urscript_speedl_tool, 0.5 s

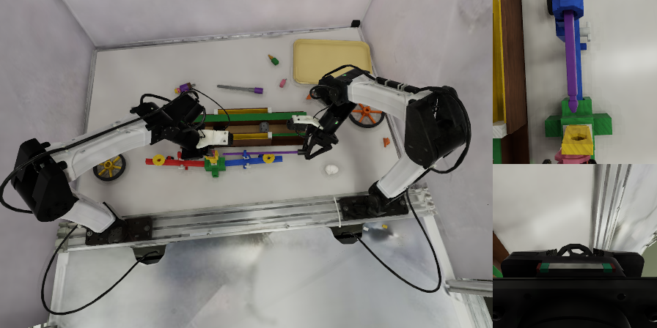R 177 772 335, -48 72 -50, 2 -56 -83, 45. L -121 756 330, 43 90 2, -3 4 -100, 21. Camera 885, -1 93 36, 100 2 0

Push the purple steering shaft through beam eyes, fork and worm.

speedl(in_tool([0.000, 0.000, 0.000, 0.00, 0.00, 0.00]), a=5) # right
rq_move(253) # right
speedl(in_tool([-0.002, 0.000, 0.001, 0.00, 0.00, 0.00]), a=5) # left
rq_move(207) # left
